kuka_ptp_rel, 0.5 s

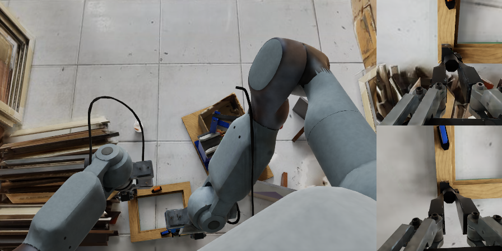R joints 4 74 -111 100 95 -23 34, 211 -45 56, 5 11 -99, 93 -37 0, 16. L joints 19 -67 55 -74 24 33 62, 392 66 57, 0 0 -100, -93 36 0, 16. Camera 105 27 1190, 32 -18 -93, -50 -87 0

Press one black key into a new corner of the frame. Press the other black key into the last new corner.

R: PTP_REL {A1 -0.03, A2 0.03, A3 -0.01, A4 -0.06, A5 -0.02, A6 0.01, A7 -0.01}
R: GRIP(0.0)
L: PTP_REL {A1 2.04, A2 -0.55, A3 -2.34, A4 1.40, A5 2.66, A6 -1.75, A7 0.54}
L: GRIP(0.0)
